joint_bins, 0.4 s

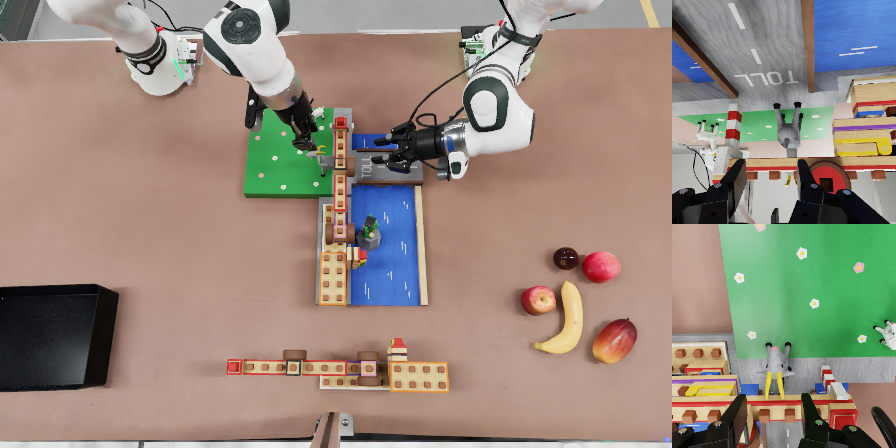R joints 36 6 17 -128 11 147 136, 336 -36 198, 1 26 -97, -100 2 0, 49. L joints -34 8 3 -144 -92 126 -33, 342 126 142, -15 -85 -51, 98 -18 1, 47. Camera 855 34 1047, -33 -1 -94, 0 100 -2

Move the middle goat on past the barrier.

131 140 127 130 124 140 133 139 128 128 128 128 128 128 128 131
